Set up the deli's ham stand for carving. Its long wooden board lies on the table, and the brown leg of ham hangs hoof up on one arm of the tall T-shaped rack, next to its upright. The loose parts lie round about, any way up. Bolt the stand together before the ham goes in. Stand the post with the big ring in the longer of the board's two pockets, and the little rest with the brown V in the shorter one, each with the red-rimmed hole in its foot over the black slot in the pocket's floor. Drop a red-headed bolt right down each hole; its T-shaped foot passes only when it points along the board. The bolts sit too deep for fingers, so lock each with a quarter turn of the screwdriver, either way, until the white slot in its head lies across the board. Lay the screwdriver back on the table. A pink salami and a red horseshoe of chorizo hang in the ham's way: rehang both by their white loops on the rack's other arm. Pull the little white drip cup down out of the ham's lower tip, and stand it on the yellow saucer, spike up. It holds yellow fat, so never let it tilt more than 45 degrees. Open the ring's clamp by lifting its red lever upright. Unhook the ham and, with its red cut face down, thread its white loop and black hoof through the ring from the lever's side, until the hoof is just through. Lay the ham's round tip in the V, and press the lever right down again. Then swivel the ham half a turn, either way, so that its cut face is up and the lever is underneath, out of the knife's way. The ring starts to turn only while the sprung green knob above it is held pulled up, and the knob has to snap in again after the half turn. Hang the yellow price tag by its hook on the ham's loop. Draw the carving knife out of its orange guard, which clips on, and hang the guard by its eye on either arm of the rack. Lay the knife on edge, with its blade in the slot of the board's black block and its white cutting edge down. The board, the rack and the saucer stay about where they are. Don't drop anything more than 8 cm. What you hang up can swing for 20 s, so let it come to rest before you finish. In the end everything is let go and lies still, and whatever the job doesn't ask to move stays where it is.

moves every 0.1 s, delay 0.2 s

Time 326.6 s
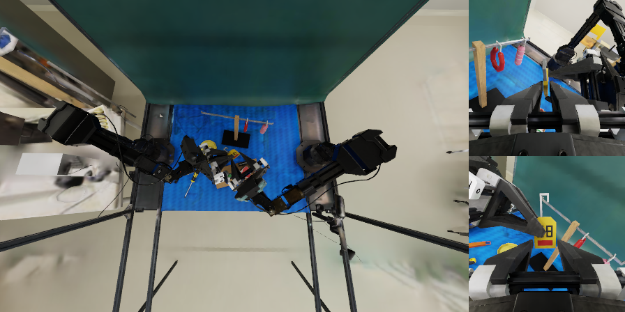C579 R502622273447517583575465556047 L500619274589523539545462419005

hold
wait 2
R504499493
R508497486
R514495476
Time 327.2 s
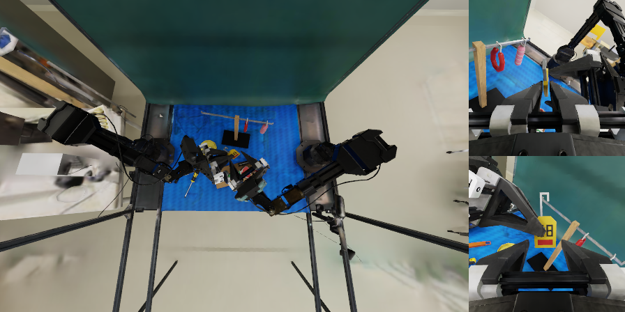C579 R502622273447517583575465556050 L500619274589523539545462419005

R518494470
R516495475
R512498481
R506500492
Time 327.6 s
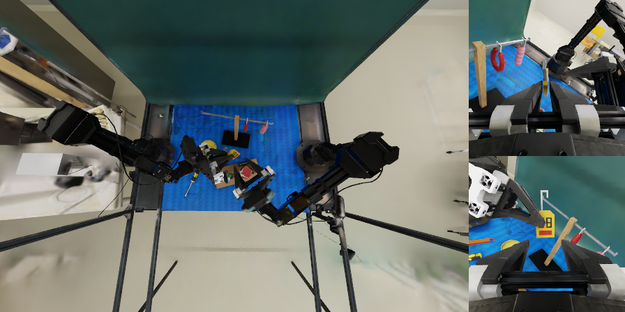C579 R508620264446517582575466556050 L500619274589523539545462419005

R501501498
R499502500
R499504500
R499503501
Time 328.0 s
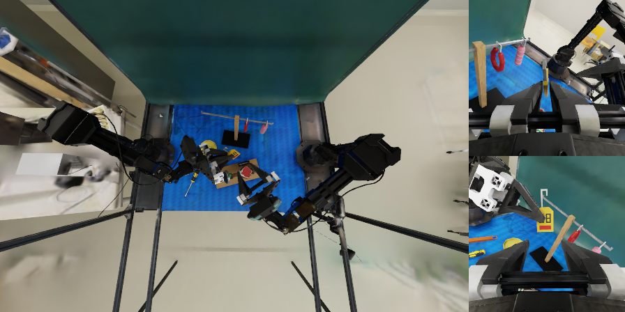C579 R510619262446517582576467556050 L500619274589523539545462419005

R499503501
R499503500
R499502501
R499502501
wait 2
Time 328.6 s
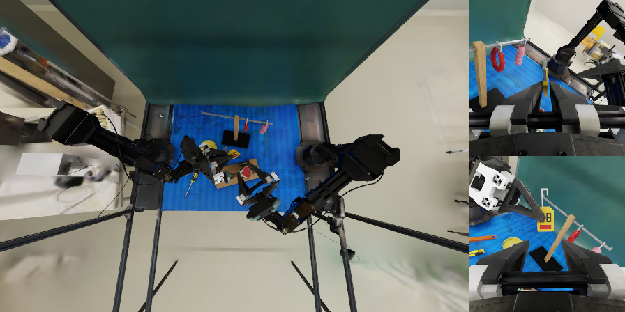C579 R510620261446517583575466556050 L500619274589523539545462419005

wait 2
R505499508497500499500 L498506498
R509498515494499498500 L497512495501501502495
R521496530486498497500 L495517493501501504495
R532496543480497497500 L495518490501502504495
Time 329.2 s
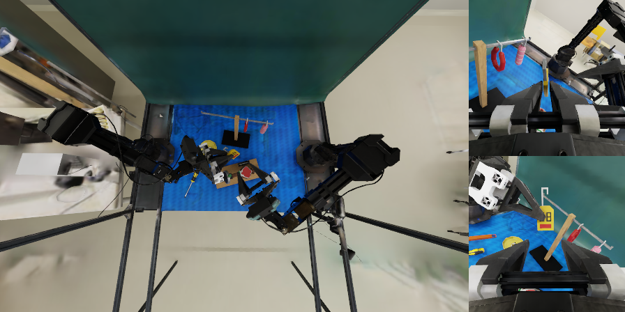C579 R510620262446520582575466557050 L499621274589523539545463419005

R544500549475496497500 L490531486502503507495
R550507547473496498500 L485544483503503510495
R556517540471495499500 L478557480505504512495
R558524534471494500500 L473564479506505514495
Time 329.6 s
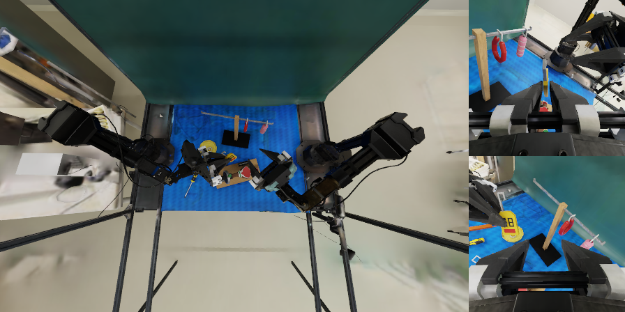C579 R524618278444544570571482568050 L496629270588528537545468417005

R560531525470494503500 L468566482508505515495
R560536518470494504500 L465566485509505515495
R554539509471495505500 L461565489509506515495
R548541504473496505500 L459564491510507515495
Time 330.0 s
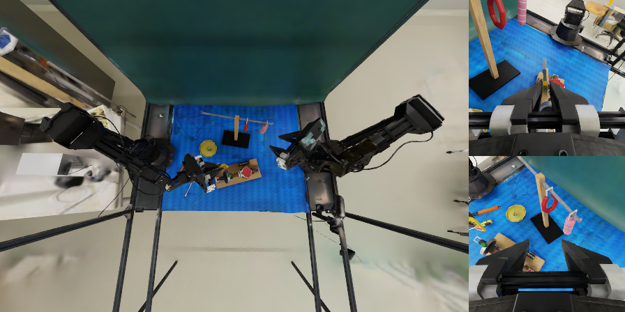C579 R545625288437563546566513574050 L486650264585540534544482412005

R532534499481497504500 L459563492511508517495
R520526497488497502500 L460563490512510518495
R508518496495498499500 L482546480507510515495
R503514498 L504528471501510511495
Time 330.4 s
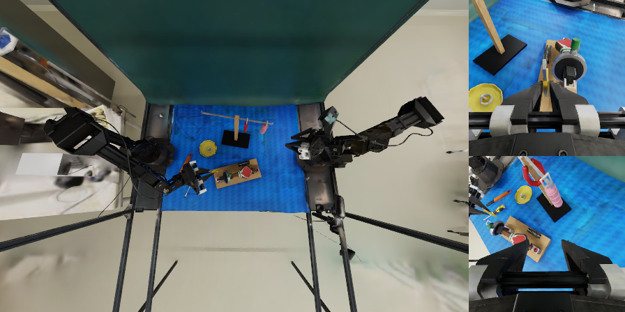C579 R558633290430567525562538569050 L472671260580551531536501407005

R500511498 L515511476498506506495
R499510499 L515502485497503503495
R498510498501499497500 L510500495
R498510498 L506500498
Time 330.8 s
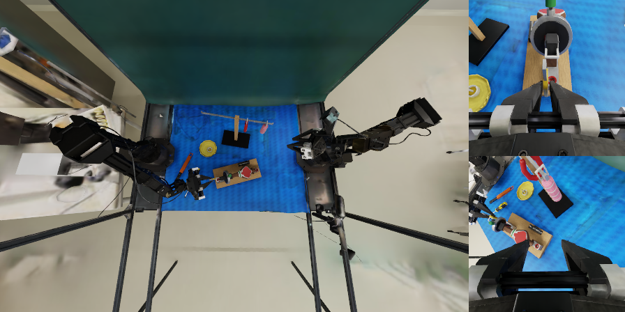C579 R560634290430567524561539569050 L473678251578559522524504403005

R498508499 L503501500
R499505500 L503501500
R500504500 L502502501
L502501501
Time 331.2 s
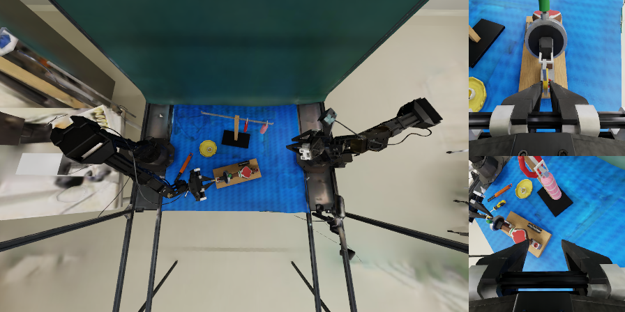C579 R559636289431569524561538569050 L474677251578559522524504403005

hold
hold
hold
hold
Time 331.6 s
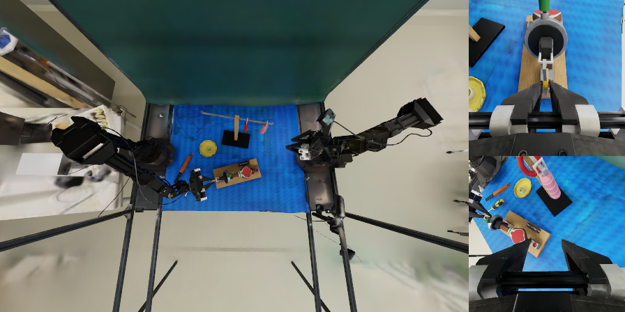C579 R559637289431569524562537569050 L475678251577559522525504403005

hold
L503500501
L506501502499499500495
L508501501
L508501500
L508501499499500499495
L508501499
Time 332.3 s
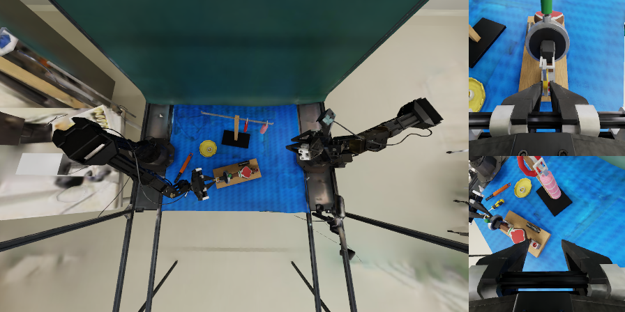C579 R559637289431569524561537570050 L477678252577560523527503404005

L506500499
L503500499
L501499498
hold
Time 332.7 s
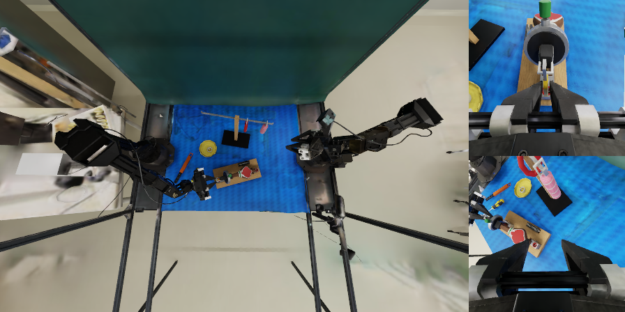C579 R559637289431569524561537570050 L479679252577559523527503404005

L501501499
L501504499
L500506499
L500507500
L499508501
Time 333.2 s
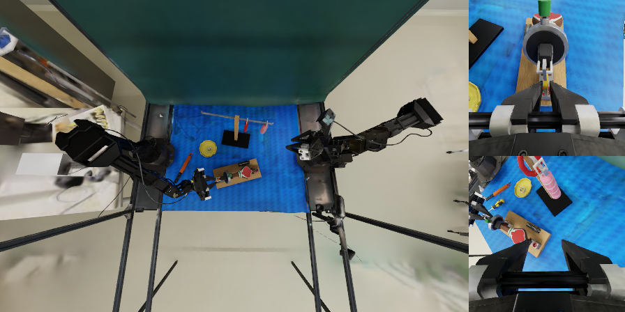C579 R559637289431569524561537570050 L479679251578559523527502404005

L498508501
L497506502
L497504502
L497504503
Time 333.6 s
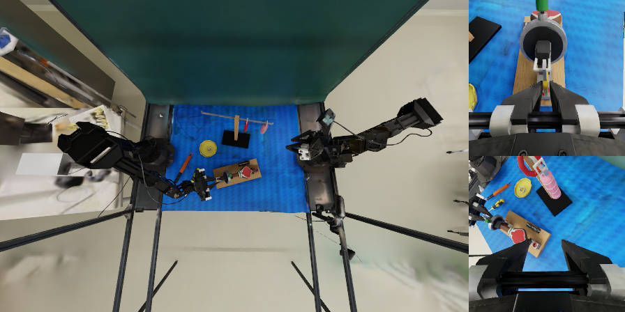C579 R559637289431569524561537570050 L480681251578559522527501404005

L497504503
L497504503
L497502502
L498501501
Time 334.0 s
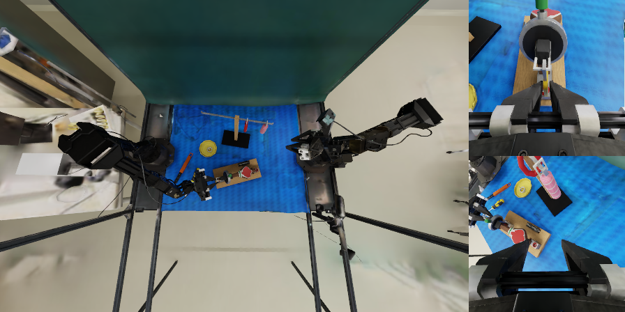C579 R559637289431569524561537570050 L479681251578559522526502404005

hold
hold
hold
L500500500499500500519
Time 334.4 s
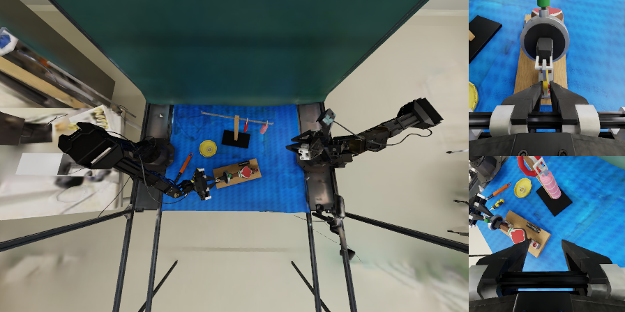C579 R559637289431569524561537570050 L479682251578559523526502404005

L500500499499500500519
L500500500500500500515
hold
hold
hold
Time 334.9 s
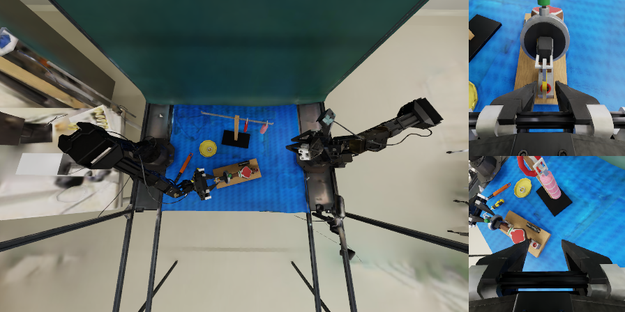C579 R559637289431569524561537570050 L479682251577559522526502404023

hold
L495494498
L489491497
L480484492
L474481489
L477483490
